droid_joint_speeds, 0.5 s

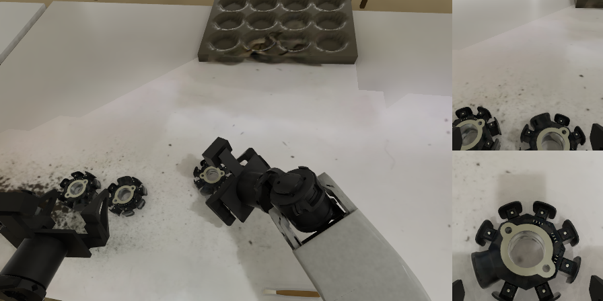R joints -4 -21 32 103 2 -47 31, 506 25 38, 40 58 -71, 82 -57 -1, 89. L joints -32 4 3 -126 3 26 0, 438 262 125, 93 3 -36, 2 -100 -3, 89. Camera 315 -21 517, 48 9 -87, 6 -100 -7

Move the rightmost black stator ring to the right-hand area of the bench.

[-0.04, 0.06, 0.03, -0.11, 0.02, 0.05, -0.02, 0.01, 0.00, 0.00, 0.00, 0.00, 0.00, 0.00, 0.00, 0.01]
